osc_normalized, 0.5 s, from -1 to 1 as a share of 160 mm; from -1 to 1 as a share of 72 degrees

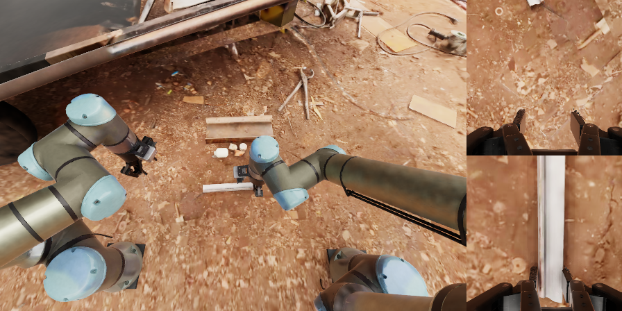R 296 -80 22, 0 -2 -100, 100 7 -1, 31. L 324 319 143, 0 0 -100, -94 33 0, 56. Camera 70 4 759, 44 1 -90, 2 -100 0

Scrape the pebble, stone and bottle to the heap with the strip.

[-0.010, 0.000, -0.026, 0.000, 0.000, 0.000, -0.10, 0.000, 0.000, 0.000, 0.000, 0.000, 0.000, -0.28]
